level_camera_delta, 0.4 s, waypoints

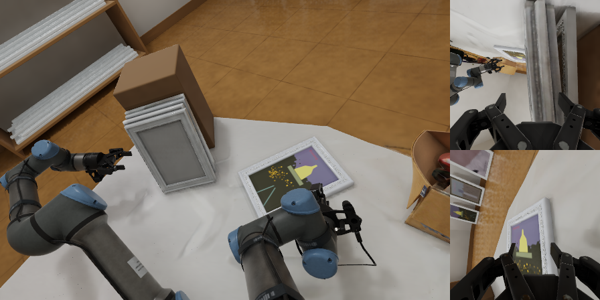R 84 783 416, 21 53 82, 16 81 -56, 61. L -643 665 644, 96 27 0, -6 23 97, 87. Camera 881, -24 73 64, 95 31 0

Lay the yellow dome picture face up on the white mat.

R500463497502500501499 L500500500500501500499
